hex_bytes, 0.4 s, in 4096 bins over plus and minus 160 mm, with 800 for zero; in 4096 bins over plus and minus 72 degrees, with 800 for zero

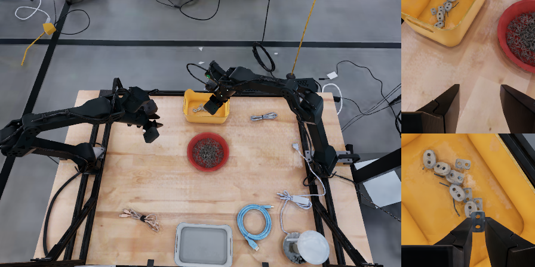R 62 942 593, -28 94 19, 58 1 82, 8. L -161 850 451, 57 78 26, 41 0 -91, 29. Camera 1015, 0 91 43, 100 0 0

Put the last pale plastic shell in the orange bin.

7CA8018857FE80B7FCB4D7FD8067F77FD809801A57
